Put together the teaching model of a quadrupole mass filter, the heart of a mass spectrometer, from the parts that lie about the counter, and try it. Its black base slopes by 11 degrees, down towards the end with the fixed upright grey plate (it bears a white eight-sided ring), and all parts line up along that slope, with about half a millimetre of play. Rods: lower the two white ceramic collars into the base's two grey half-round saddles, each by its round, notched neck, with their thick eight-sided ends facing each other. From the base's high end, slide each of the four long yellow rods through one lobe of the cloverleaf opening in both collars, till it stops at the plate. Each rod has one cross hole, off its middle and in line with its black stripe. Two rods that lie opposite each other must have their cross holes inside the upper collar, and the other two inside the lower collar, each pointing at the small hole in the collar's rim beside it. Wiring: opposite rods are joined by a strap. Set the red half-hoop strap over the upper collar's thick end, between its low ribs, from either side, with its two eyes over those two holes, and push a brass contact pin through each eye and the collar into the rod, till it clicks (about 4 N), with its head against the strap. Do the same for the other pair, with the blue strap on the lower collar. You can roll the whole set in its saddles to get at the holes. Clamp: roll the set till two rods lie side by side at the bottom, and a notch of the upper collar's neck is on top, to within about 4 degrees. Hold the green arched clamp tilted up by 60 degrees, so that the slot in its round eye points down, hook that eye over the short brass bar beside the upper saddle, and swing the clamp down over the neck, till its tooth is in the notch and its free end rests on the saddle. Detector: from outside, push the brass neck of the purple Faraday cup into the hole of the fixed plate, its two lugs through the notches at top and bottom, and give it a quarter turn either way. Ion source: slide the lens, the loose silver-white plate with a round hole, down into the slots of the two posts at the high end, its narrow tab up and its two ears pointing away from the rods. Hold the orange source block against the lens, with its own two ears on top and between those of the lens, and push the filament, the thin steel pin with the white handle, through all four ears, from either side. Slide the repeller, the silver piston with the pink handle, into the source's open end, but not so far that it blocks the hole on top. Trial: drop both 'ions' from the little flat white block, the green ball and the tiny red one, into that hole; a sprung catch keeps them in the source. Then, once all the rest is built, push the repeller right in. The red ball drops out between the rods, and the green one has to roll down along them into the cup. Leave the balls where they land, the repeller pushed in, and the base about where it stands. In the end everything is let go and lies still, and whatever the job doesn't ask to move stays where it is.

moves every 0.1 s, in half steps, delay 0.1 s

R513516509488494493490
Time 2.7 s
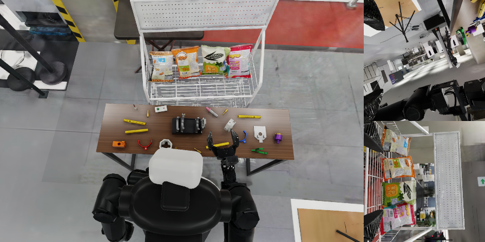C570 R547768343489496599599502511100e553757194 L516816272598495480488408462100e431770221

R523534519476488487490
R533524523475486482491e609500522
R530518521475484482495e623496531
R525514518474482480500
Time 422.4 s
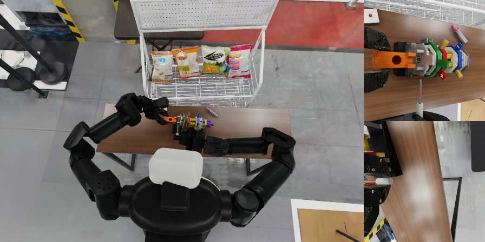C570 R491795334460585535411455507012e600725297 L478801361547588497495499400030e392734302

L506502500
L502502501
L502502501
L504502501
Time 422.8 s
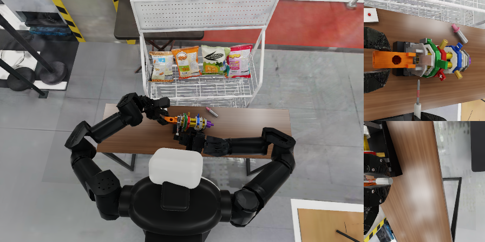C570 R491795334460585535411455507012e600725297 L479802361547588497496499400030e393734303

L504502501
L500500500
L500500500
hold
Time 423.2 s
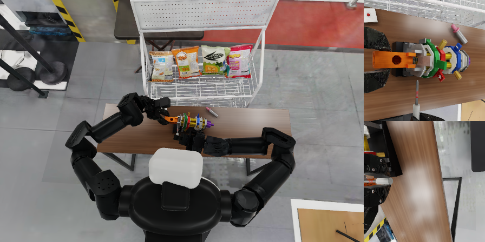C570 R491795334460585535411455507012e600725297 L480802361547588497496499400030e393734303

hold
L498502499
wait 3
L500502500
hold
L502502500
hold
L504502499
L506502499
L510504499
L512504499
L512504499
L510502499
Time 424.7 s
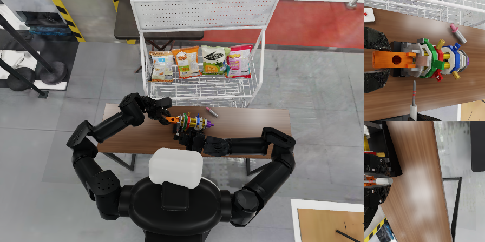C570 R491795334460585535411455507012e600725297 L482802361547588497496499400030e394735304

L508502500
L506502500
hold
hold
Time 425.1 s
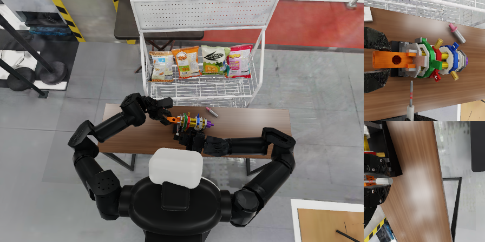C570 R491795334460585535411455507012e600725297 L483802361547588497496499400030e395735304

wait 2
R500506502
R503512505
R504516507
R506518509
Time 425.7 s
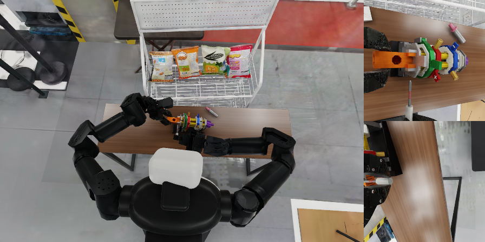C570 R490795334460585535411455507012e600725297 L483802361547588497496499400030e395735304

R506518507
R503516505
R503510503
R502506501
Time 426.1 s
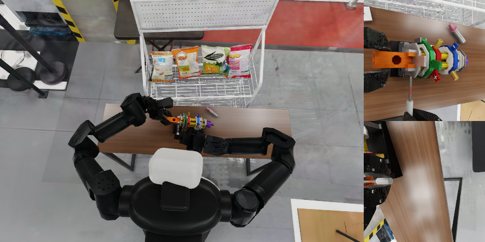C570 R491797335460585535411455507012e600725296 L483802361547588497496499400030e395735304

R502504500
R502504500
R502506500
R502506500
R502504500
R500504502
R500504502
R502504501
R502504501
hold
R502504501
R502504501
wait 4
R499500502504500499490
R498502507
R498502507
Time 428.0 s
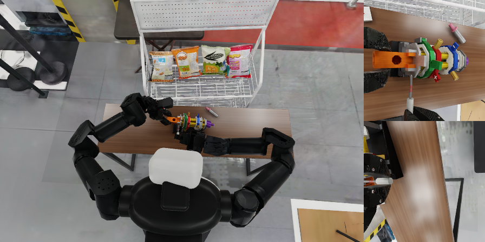C570 R491798336460585536411455507013e600726296 L483802361547588497496499400030e395735304

R498500509
R498498509
R498496509
R499494511
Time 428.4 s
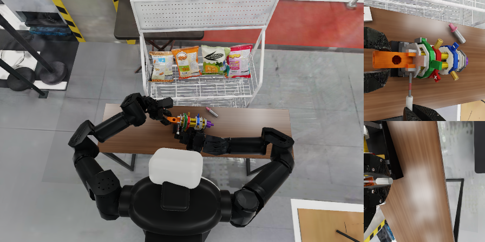C570 R491799337461585536411456507013e600726297 L483802361547588497496499400030e395735304

R498494509
R499494511
R498496509
R499496511
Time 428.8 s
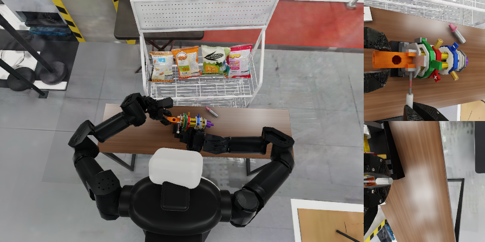C570 R491799338461585535411456507013e600725297 L483802361547588497496499400030e395735304

R499496511
R500496515
R502496516
R502496518
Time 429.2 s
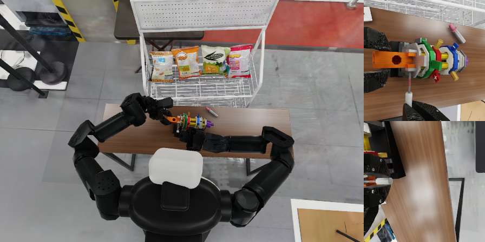C570 R491799339460585536411455506013e599725298 L483802361547588497496499400030e395735304

R502498518
R503498520
R503498520
R502498518
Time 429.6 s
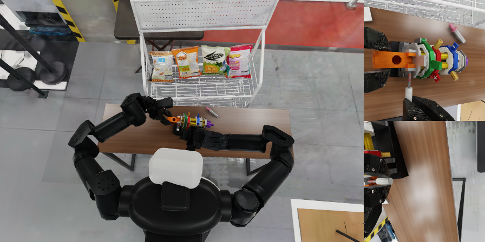C570 R491798342460584536411455506013e599724298 L483802361547588497496499400030e395735304

R502498516
R502498514
R503498512
R502498510
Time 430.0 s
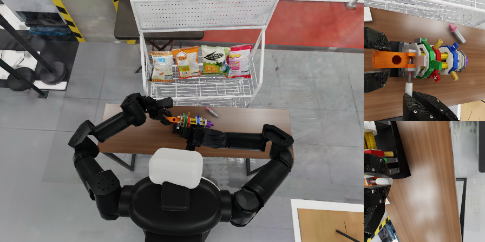C570 R491799344460584536411455506013e599724299 L483802361547588497496499400030e395735304

R502498510
R503498512
R503498512
R503498512
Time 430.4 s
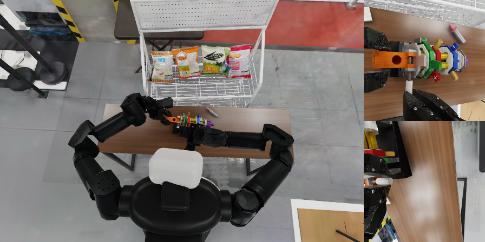C570 R491799345460584536411455506013e598724299 L483802361547588497496499400030e395735304

R503498512
R503498512
R502498510
R503498512
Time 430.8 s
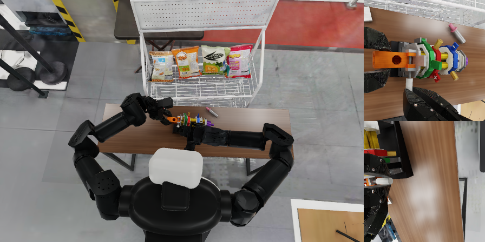C570 R491799346460584536411455506012e598724299 L483802361547588497496499400030e395735304

R501498512
R502498514
R503498512
R503498512
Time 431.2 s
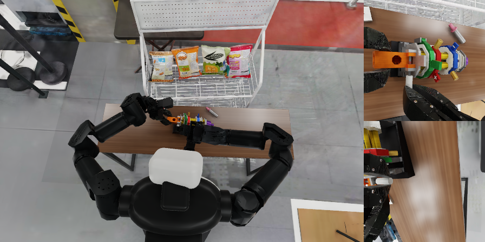C570 R491799348460584536411455506012e598723300 L483802361547588497496499400030e395735304

R503498512
R502498510
R502498508
R501498506
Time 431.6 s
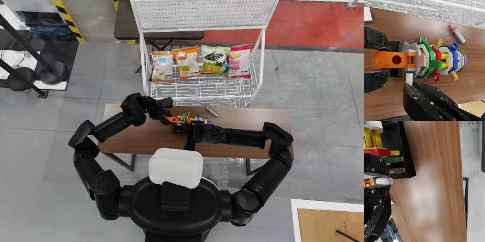C570 R492799349460584536411455506012e598723300 L483802361547588497496499400030e395735304

R503498503
R503498503
R501498504
R501498504
R503498503
R503498503
R503498503
R501498504
R501498504
R503498503
R503498503
R501498504
R501498504
R503498503
R503498503
R501498504
R501498504
R503498503
R503498503
R501498504
R501498504
R501498504
R500500502502500500514 L500500500500500500514
R500502500500500500509 L500500500500500500509
R500500498500500500507 L500500500500500500508
hold
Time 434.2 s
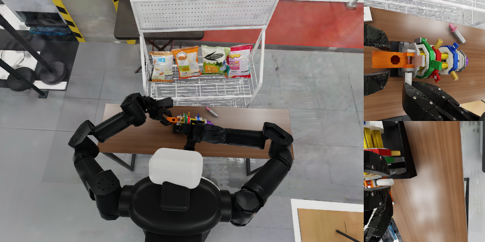C570 R492799349460584536411455506019e598723300 L483802361547588497496499400037e395735304

hold
hold
R511474487 L485474500
R523446476 L471446501
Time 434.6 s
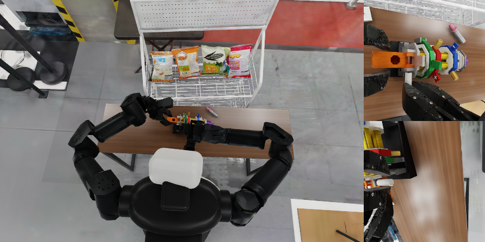C570 R493798349461585536411456507020e598723300 L483802361547588496496498400038e395734304

R510458465499498504500 L465430509
R491488455500494508500 L465430507
R487506456498496507500 L470444503
R484522479495496505479 L467446500
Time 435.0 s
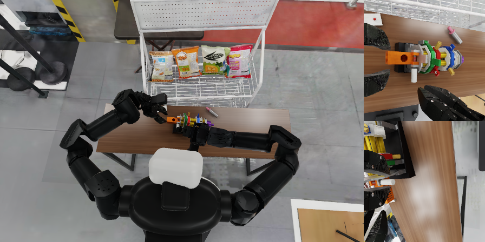C570 R494793343458584535412453506020e603721296 L476790361547588496496498400038e389729303

R479530505498496507479 L462442495
R484538517498496507486 L460440498
R492524508 L458442496
R499510502 L459448492
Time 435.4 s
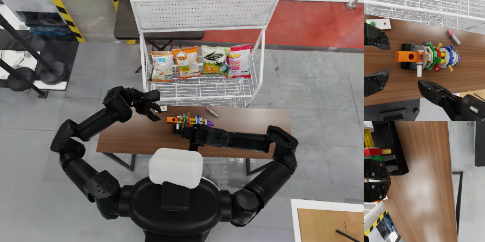C570 R491798343453582533414449504000e602723296 L469779359547588496496498400038e384723301

L464454495
L474464496
L481470497
L483476496
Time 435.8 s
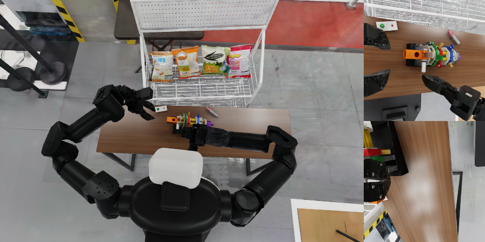C570 R491798343453582533414449504000e601723296 L462771358547588496496498400038e379719297

L485478498
L487482497
L489484499e496502493
L491486498e497504495
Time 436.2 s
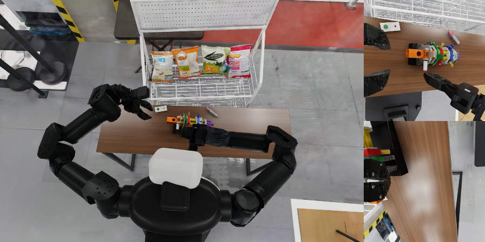C570 R491798343453582532414449504000e601724296 L459768357547588497496498400038e377717296

L493490498
L493490498
L493490498
L496492499
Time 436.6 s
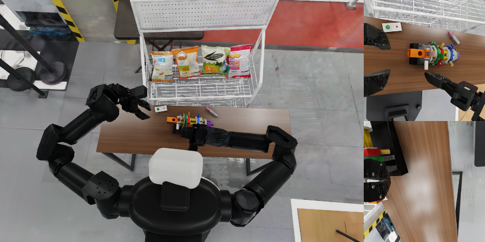C570 R491799343453582532414449504000e601724296 L457766357547588497496498400038e377717295

L498494500
hold
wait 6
R501500504
R502500508
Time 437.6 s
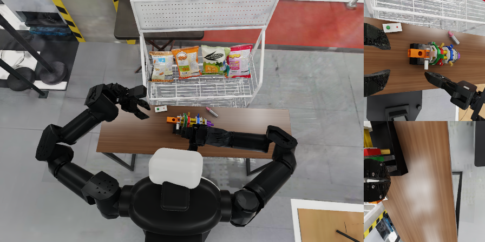C570 R491799343453582532414449504000e601724297 L457765357547588497496499400038e376716294

R501500510501502498500
R501498512
R501496512
R502496514
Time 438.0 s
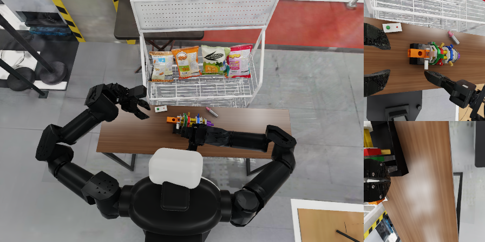C570 R491799344454583533413450505000e600724297 L457765357547588497496499400038e376716294

R499496513
R501496510
R502496508
R501496510
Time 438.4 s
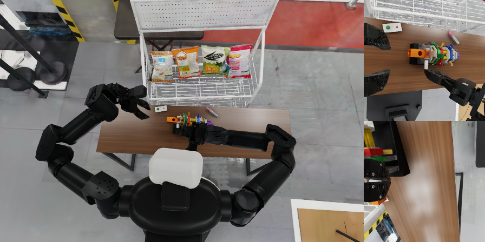C570 R491799345454583532413450505000e600723298 L457765357547588497496499400038e376716294

R501496510
R501496510
R502496510
R503494512
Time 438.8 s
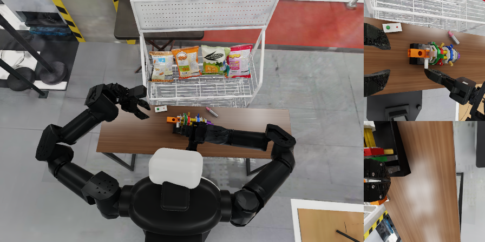C570 R491799346454583532413450505000e600723298 L457765357547588497496499400038e376716294

R502494510
R500496508
R500496508
R502496508
R502496508
R502496508
R502496508
R502496508
R502496508
R502496508
R502496508
R501496506
R500500500
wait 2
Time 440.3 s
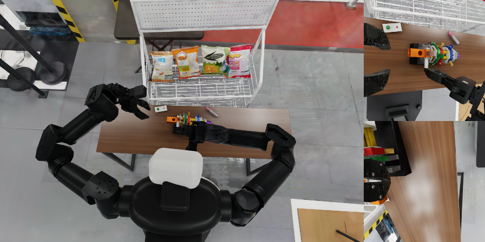C570 R491799346454583532413450504000e600723298 L457765357547588497496499400038e376716294

hold
hold
R509482479
R518466458
R509474461
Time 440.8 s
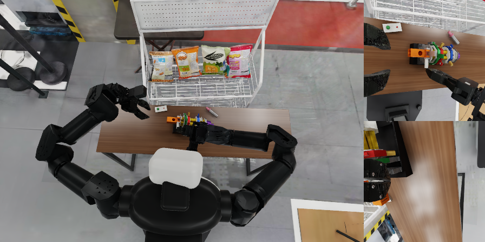C570 R493797345455583534413451505000e601723297 L457765357547588497496499400038e376716294

R494490477
R495500489
R495500489
R495500489
R495500489
R495500489
R495500489
R498500490
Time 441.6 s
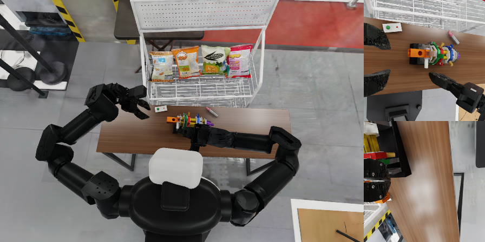C570 R493795343455582534413450505000e603722295 L457765357547588497496499400038e376716294

R498500492
R499502496
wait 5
R514480507500494498538 L485500483
R527458518502488493538 L471500466
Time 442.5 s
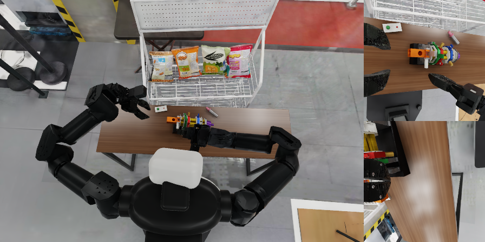C570 R493795341454583532413450504002e604721295 L456765356547588497496499400038e376716293

R546446544508488492532 L461502458
R553452546508486492514 L458504457
R557456547508486492500 L458502457
R560464551510486489500 L456502456
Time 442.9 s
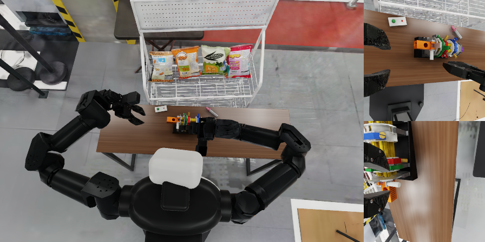C570 R501786345455584529411455492037e607713294 L449764348547588497495499400038e369712284

R563474552510484489500 L455502454
R565480552509482487500 L453504452
R569488553509482487500 L453504454
R569496553509482487500 L456504457
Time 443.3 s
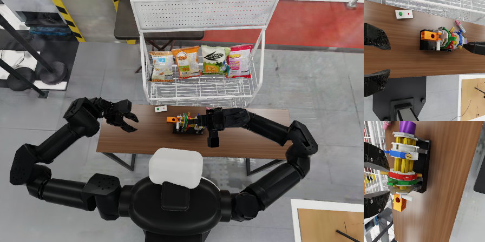C570 R513782353457586527410463476037e608707293 L441764339547588497495499400038e364705272

R564502548507484488500 L462504462
R559508547507482488500e492474510 L476504479
R562514548509480487500e491476513 L490504492
R560514542507484488500
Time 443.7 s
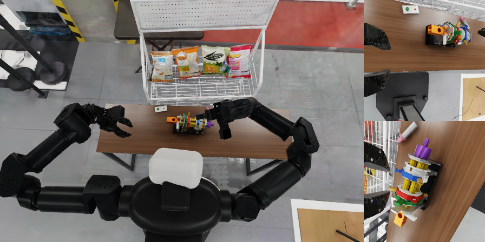C570 R524783362460588526412472461037e607702295 L435764333547588497496499400038e362698263

R557522539507484488500
R556528542507480488500
R553530538507482488500
R549534539508484490500
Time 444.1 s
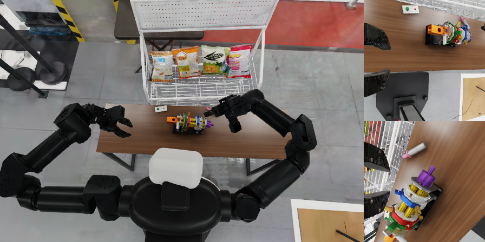C570 R535788369464590525417482447037e605701297 L435764333547588497496499400038e362698263

R546544536506482490500
R548550533505482488500
R539558531505484488500
R530562528506486490500
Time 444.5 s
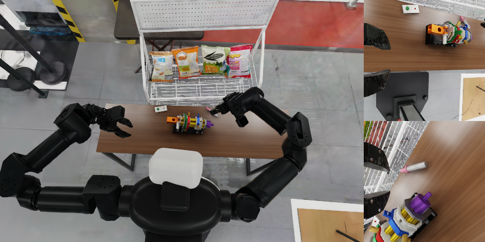C570 R544796376468591525425491435037e603702300 L435764333547588497496499400038e362698263

R524558521504488493500
R520544515503492495500
R511536512503494495500
R504534509501496496500
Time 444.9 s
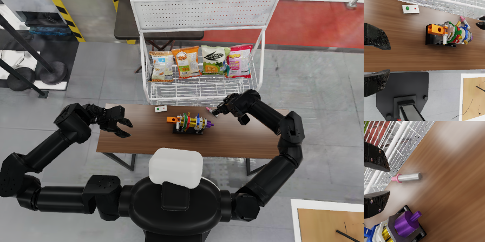C570 R548806380470592526430497429037e600706302 L435764333547588497496499400038e362698263

R500530506501496498500
R502524508
R503520505e491500506
R503516505500498498500e492498508
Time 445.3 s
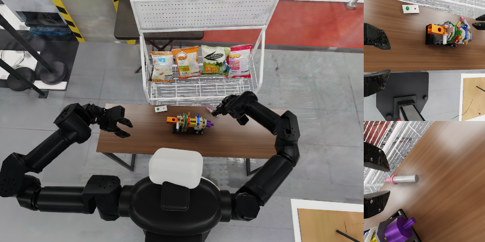C570 R547812381470592525432498427037e598708304 L435764333547588497496499400038e362698263

R506512507
R504510509501498498500
R503514505
R503512503
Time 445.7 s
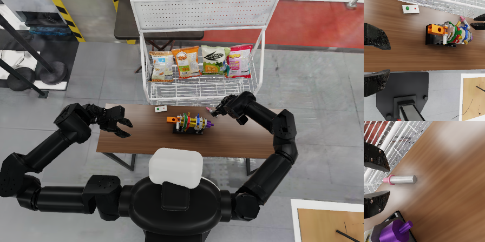C570 R547814382471592525433499425037e596708305 L435764333547588497496499400038e362698263

R505508503
R503502503
R503500503
R503500503
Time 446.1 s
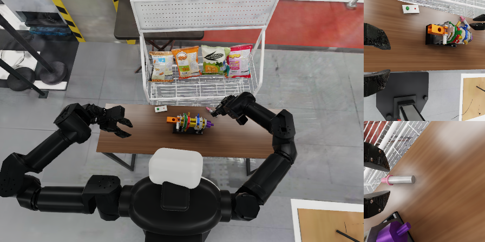C570 R547815382471593525433499425037e596709305 L435764333547588497496499400038e362698263

R503500503
R503500503
R503500503
R505500503
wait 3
R498518507502500501500
R493532512
R491534506
R493526506
R495522505
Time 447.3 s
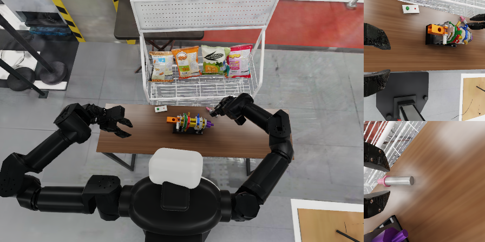C570 R546820384471592526433500425037e594712306 L435764333547588497496499400038e362698263

R495520503
R495516503
R497510503
R497510503
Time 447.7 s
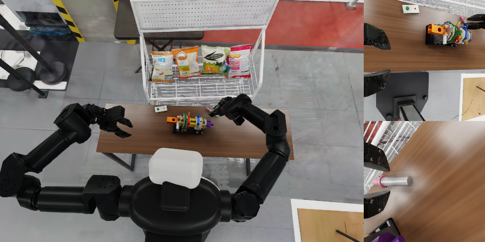C570 R545824385471592526433500426037e591714307 L435764333547588497496499400038e362698263

R497514503
R497516503
R498510500500498500462
R500502500500498500462
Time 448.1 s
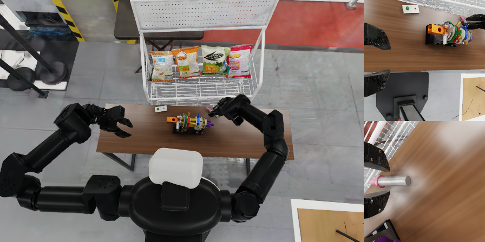C570 R544826386471592526434500425033e590715308 L435764333547588497496499400038e362698263

R500500500500500500471
R500500500500500500481
R500500500500500500481
R500500500500500500481
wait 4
R497474505
R496446509502498500490
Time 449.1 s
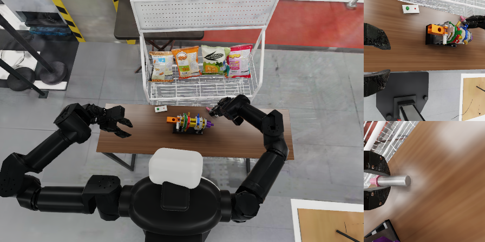C570 R544826385471592525434500425019e590715308 L435764333547588497496499400038e362698263

R472416521506492500490
R453404526507488502490
R429404520507484502490
R417412515508482500490
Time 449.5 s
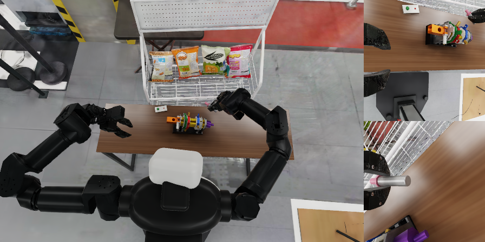C570 R540811389470591527438502422019e590708309 L435764333547588497496499400038e362698263

R402424504509480502490
R399432499511480501490
R409450492508482500490e471464516
R419460490506482500490e470468514
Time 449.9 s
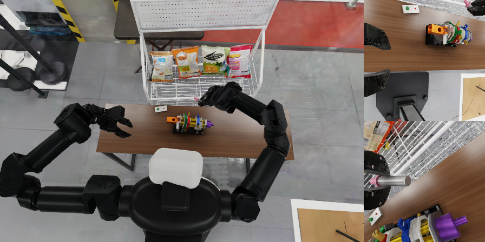C570 R522797390466590528448507415019e586701312 L435764333547588497496499400038e362698263

R432468491508484498490
R457482492504490499490
R450482488504490501490
R439480489506488500490
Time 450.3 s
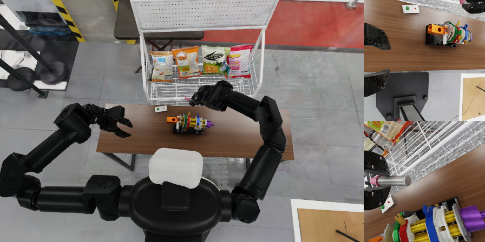C570 R510792389464589528455510411019e580697314 L435764333547588497496499400038e362698263

R419474483506484500490
R450482488504490501490
R453486487504490501490
R440488484506488500490
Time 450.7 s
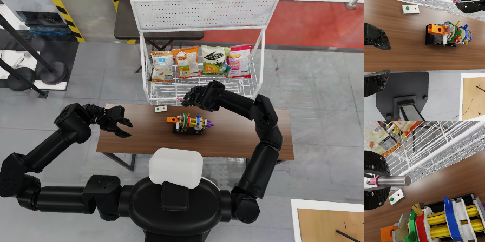C570 R500789387462588529462513408019e576696316 L435764333547588497496499400038e362698263

R420482479506484500490
R449486486504490501490e475486506
R451490486506490500490
R443496479506488499490
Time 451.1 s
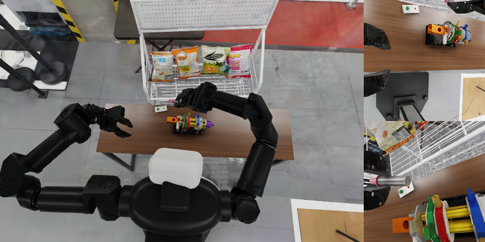C570 R488787384459587529469517406019e571695318 L435764333547588497496499400038e362698263

R422494468506484500490
R450494484504492501490
R453500479502492501490
R443506471504490501490
